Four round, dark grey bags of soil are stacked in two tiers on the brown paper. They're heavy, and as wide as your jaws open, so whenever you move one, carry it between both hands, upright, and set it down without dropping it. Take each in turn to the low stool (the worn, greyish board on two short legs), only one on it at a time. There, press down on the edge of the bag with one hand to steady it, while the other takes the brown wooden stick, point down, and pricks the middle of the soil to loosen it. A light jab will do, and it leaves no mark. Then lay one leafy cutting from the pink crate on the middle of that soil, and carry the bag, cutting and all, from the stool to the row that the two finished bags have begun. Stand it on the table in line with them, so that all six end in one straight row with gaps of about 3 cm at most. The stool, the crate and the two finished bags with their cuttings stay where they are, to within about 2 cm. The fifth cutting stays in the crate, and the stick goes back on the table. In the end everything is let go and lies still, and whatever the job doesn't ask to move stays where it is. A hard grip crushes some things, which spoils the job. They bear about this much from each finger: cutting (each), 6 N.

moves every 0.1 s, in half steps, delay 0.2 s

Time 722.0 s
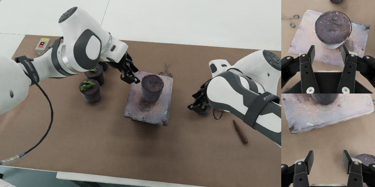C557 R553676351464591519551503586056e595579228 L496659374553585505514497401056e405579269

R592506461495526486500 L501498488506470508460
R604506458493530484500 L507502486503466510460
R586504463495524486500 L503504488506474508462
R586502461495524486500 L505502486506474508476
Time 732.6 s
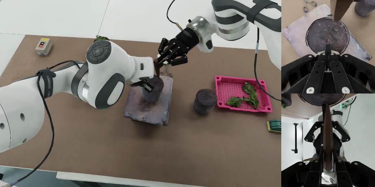C557 R512641371422530445557497418017e608601299 L506666368538587532565499424000e408579262

R470526496501504512490 L490522493
R470524496503504510490 L488520493
R470524496503504510490 L488520493
R472522497503504510490 L488520493
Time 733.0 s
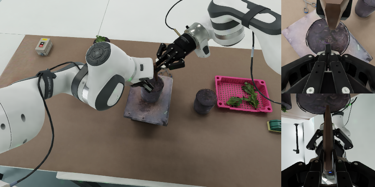C557 R511645371421528445556496417017e608603300 L506666368538586533565500424000e408579262

R474522497503502510490 L490520493
R474522497504502508490 L490520493
R476524497504502508490e486498499 L488520493
R476522497504502508490 L488520493
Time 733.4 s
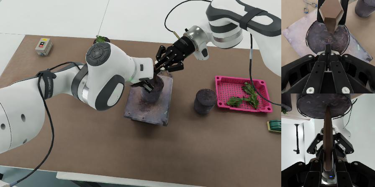C557 R511648371421527446556497417017e608603301 L506666368538586533565500424000e408579262

R474518497504502508490 L488520493
R476518495506502506490 L488520493
R476518495506502506490 L490520493
R476518495506502506490 L488520493
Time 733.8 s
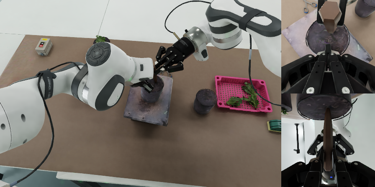C557 R511648372420527446556496417017e608603301 L506666368538586533565500424000e408579262

R476518495506502506490 L488520493
R478518495504502504490 L488520493
R484518495 L488520493
R488516495 L488520493
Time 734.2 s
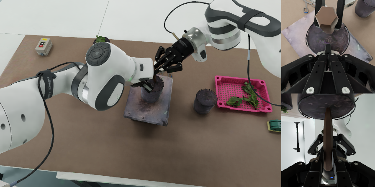C557 R509648372420525446556498417017e607604301 L506666368538586533565500424000e408579262

R490516495 L488520493
R490516495 L490520493
R490516495 L488520493
R490516497 L488520493
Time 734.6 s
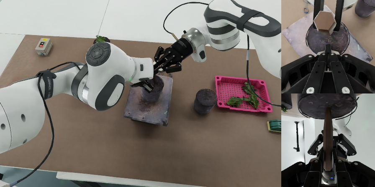C557 R509649371420525446556498417017e607604301 L506666368538586533565500424000e408579262

R492516498 L488520493
R494516498 L488520493
R494516498 L488520493
R494516498 L488520493
R494516498 L490520493
R494516498 L488520493
R494516498 L488520493
R494516498 L488520493
R494516498 L488520493
R494516498 L490520493
R494492498 L488520493
R494468498 L488520493
R506440494506500496490 L488520493
R521416489508496492490 L488520493
R525412487506494492490 L488520493
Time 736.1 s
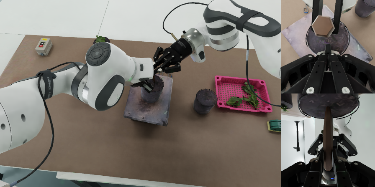C557 R508648371420525446556499417017e607603300 L506666368538586533565500424000e408579262

R551434477509488486490 L485508489
R574466468511482481490 L481496487
R588488465511480479490 L479488483
R594498463513478479490 L473478481498504502540
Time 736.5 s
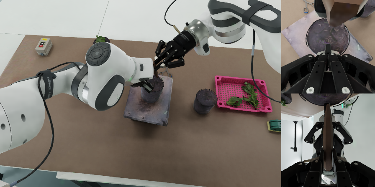C557 R512640369424532444560502420017e606600297 L506666368538586533565500424000e408579262

R598502463517476479490 L465468478498508502540
R594504463519476479490 L461462478498508502540
R594502461521474479490 L461470482498516500540
R596502459521474479490 L465480484498524498530
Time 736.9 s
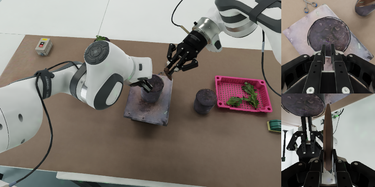C557 R525643364434544439568500427017e607597295 L504665368538587531563501422025e407579261

R594500459521474481490 L467490486498528496518
R594502459521476481490 L468496490498532496506
R597506455523476481490 L470500492498536496500
R595508453521476481490 L474500493498536496500
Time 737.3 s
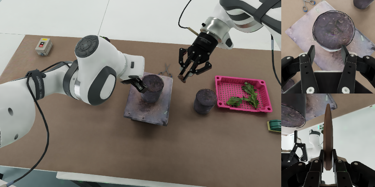C557 R538646359447556436577501436017e607594291 L499666369541587526553501415056e405578261

R597510449523476481490 L478502497498536494500
R599510447523476483490 L482506499498538494500
R597510449523476483490 L488508501498536494500
R597510447523476483490 L490508505496536494500
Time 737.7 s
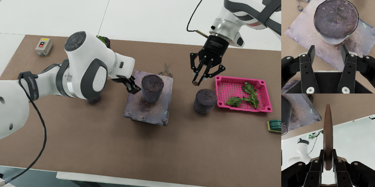C557 R549648355458566437583501445017e607591286 L493668370544588519538502408056e403578262

R597512447525476483490 L492506508496538494500
R595512449525478483490 L495502512496538492500
R595516451529478484490 L499498516497538490500
R595520451531478484490 L501498518497538490500
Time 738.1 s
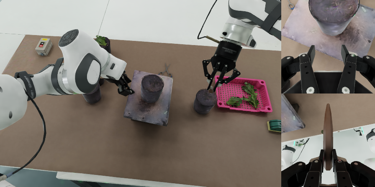C557 R564651349471576441591502458017e604585275 L487674370545589509518501402056e403578266

R589522453529478486490 L503496518497536490500
R589530453531478486490 L507492518497530490500
R587536455531476486490 L511488517499526490500
R578536458529478486490 L513484515499520490500
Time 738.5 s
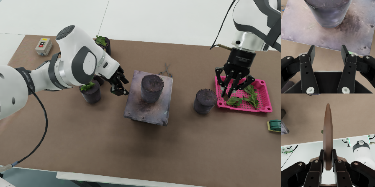C557 R577655344481584450595503469017e600581263 L484677372546589500500500400056e404579271

R574544458529478488490 L517478511499512490500
R574552460531476488490 L520474507497508490500
R568550464529478488490 L520472505497504490500
R564558465531478488490e461502402 L520470505499504490500
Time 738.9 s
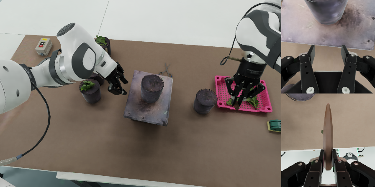C557 R587663340489591460598504481017e595578251 L483679373546589497493500400056e404579273

R560562467531478490490e465504404 L518472507499502490500
R552562471529478490490 L514476507498502492500
R546566470528476492490 L508486504498502494500
R542570472530476492490 L502494504
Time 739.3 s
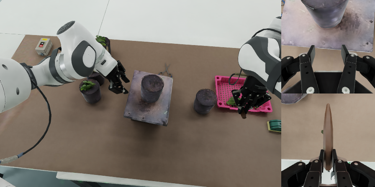C557 R595672338494596472600504491017e591578241 L485677373548588496492500400056e405579274

R539570474530476494490
R537570474530478496490
R535570476530478498490
R531566480530478500490
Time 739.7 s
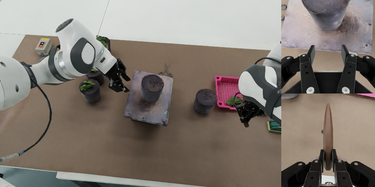C557 R601685335498599485600502504017e588579233 L485675374550586495491500400056e405579274

R527568479528478501490
R525566481528480503490
R521560485526482503490
R513536491518488501490
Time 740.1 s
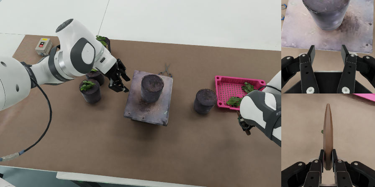C557 R607698332499600498599501516017e588580228 L485675374550587495491500400056e405579274

R504528494512492501490
R498522502510496501490
R496522506508496502490
R496522506506498502490
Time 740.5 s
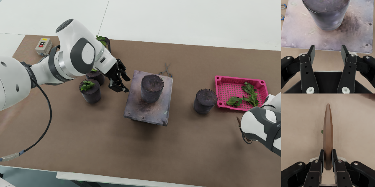C557 R611707329498600507597500523017e589580227 L485675374550587495491500400056e405579274

R495522510
R493520512
R493520514
R491518514
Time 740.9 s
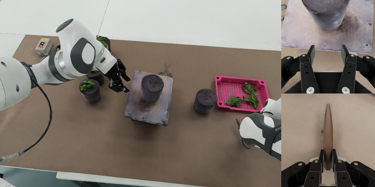C557 R611710329499600509597499524017e590579228 L485675374550587495491500400056e405579274

R491518514
R491516514
R491510514
R491504514
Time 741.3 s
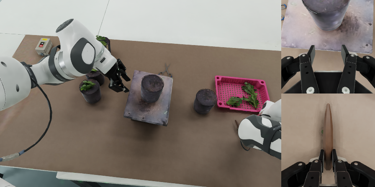C557 R611714329498600509597499524017e591579231 L485675374550587495491500400056e405579274

R491500514
R491500514
R491500512
R493500510
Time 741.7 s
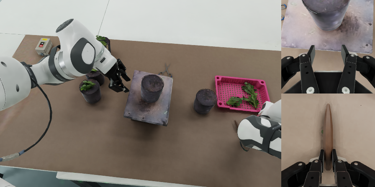C557 R611714329498600510597499524017e592579232 L485675374550587495491500400056e405579274

R493500510
R496500508
R498500504
hold
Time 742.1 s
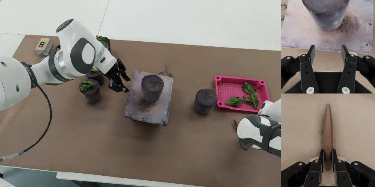C557 R611714330497599510597500524017e592578233 L485675374550587495491500400056e405579274

hold
hold
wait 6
R502500496500500500535
R502500496500500500535
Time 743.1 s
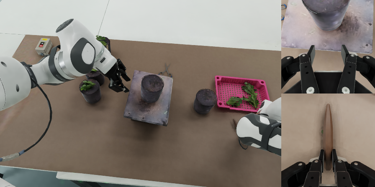C557 R610714331497599510597500524017e592578234 L485675374550587495491500400056e405579274

R502500496500500500535
R502498498500500500523
R502498498500500500510
hold
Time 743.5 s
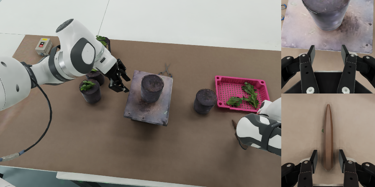C557 R610715330497599510597501524052e592578234 L485675374550587495491500400056e405579274

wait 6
R500472500
R502448502
R509416521
R518390539500498498500
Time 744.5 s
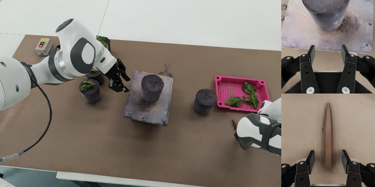C557 R610714330497600509597501524052e592578233 L485675374550586495491500400056e405579274

R534386572
R551392595496496494500
R556428605494496496500
R556464607492498496500
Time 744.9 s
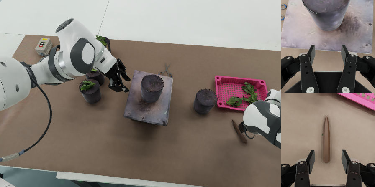C557 R612697337497599510597501525052e590579229 L485675374550586495491500400056e405579274

R554496607490498497500
R542514584490498499500
R539520586490500499500
R541520588490500497500
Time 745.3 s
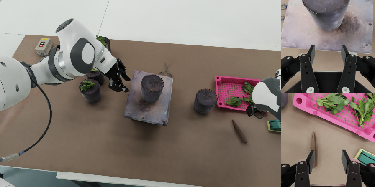C557 R618691349498600509596500527052e592578236 L485675374550586495491500400056e405579274

R545514597492500498500
R538512580492502498500
R538514584492502498500
R541516588492502496500
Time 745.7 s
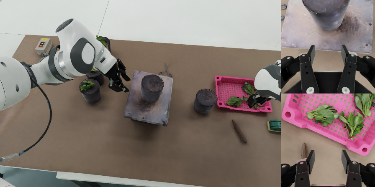C557 R623692360497600506596501529052e599578249 L485675374550586495491500400056e405579274

R545516599492502494500
R538518582492504496500
R537522586492504496500
R541524590492504496500
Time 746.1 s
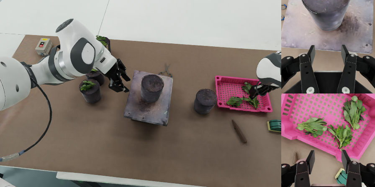C557 R628692370497600504595501530052e604580260 L485675374550587495491500400056e405579274

R545522599492504496500
R538522580494504496500
R536538576494504496500
R535552566494504494500
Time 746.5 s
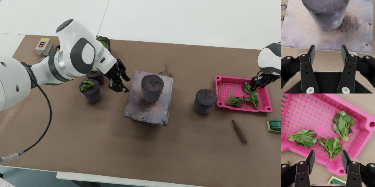C557 R632692381497600502595502531052e610583270 L485675374550587495491500400056e405579274

R527550554494504494500
R520554543496504494500
R514554533496504494500
R513552525496506492500
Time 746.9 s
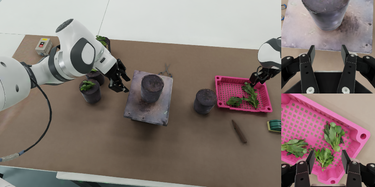C557 R636697388497600501595503532052e615587278 L485675374550587495491500400056e405579274

R511546523498506492500
R509542523500506492500
R507540520500504492500
R507540520500504492500
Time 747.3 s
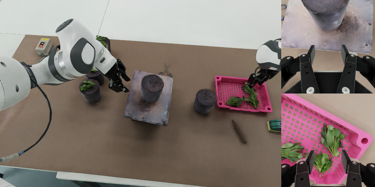C557 R636702390496600499595504532052e617590282 L485675374550587495491500400056e405579274

R507540518500504492500
R507542518500504492500
R507540516500504492500
R505536516500504492500
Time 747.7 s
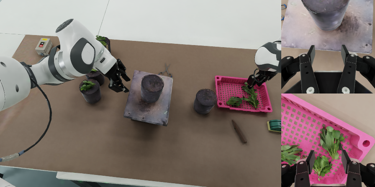C557 R637704390496600499595504532052e618591283 L485675374550587495491500400056e405579274

R505530516500504492500
R505524514500504492500
R505522514500504492500
R505522514500504492500
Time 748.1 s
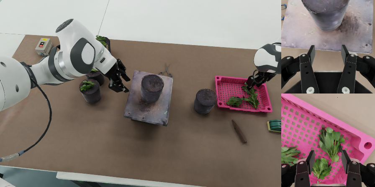C557 R637706390496600499595504532052e618591284 L485675374550587495491500400056e405579274

R505522514500504492500
R503520514500504494500
R499516512
R502508508
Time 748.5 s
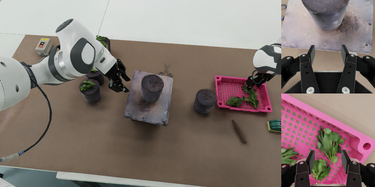C557 R637707391498600499595502531052e618592285 L485675374550587495491500400056e405579274

R502500504
R504496502
R502494500
R500496498
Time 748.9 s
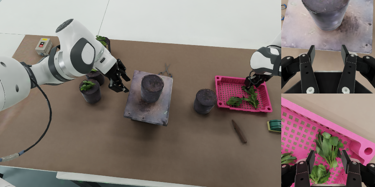C557 R637709393499600499595501530052e618593286 L485675374550587495491500400056e405579274

R498498496
R498498494
R498498494
R498498494
R498498494
R498498494
R498504494
R498510494
R498514496
R498520496
R498524498
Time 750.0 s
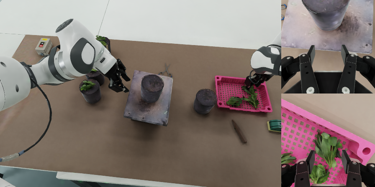C557 R638709393499600499595501530052e618593286 L485675374550587495491500400056e405579274

R500526500
R500526502
R500526504
R494524502
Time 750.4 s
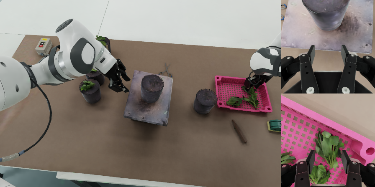C557 R637711392499600498595501530052e619593287 L485675374550587495491500400056e405579274

R488522501
R482516501
R478512501
R478508501
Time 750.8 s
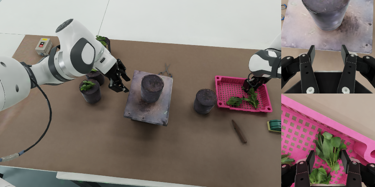C557 R637713391499600498595502530052e619594288 L485675374550587495491500400056e405579274

R478506499
R478504497
R478504495
R482502495
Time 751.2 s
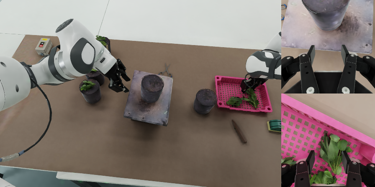C557 R634714391499600498595502530052e618594288 L485675374550587495491500400056e405579274

R488500495
R494498496
R496496496
R496496496
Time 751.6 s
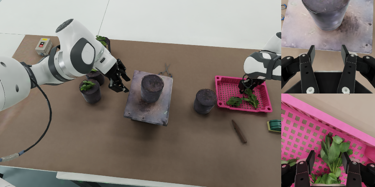C557 R632715391499600498595502530052e617594288 L485675374550587495491500400056e405579274

R496496496
R498496498
R502498498
hold
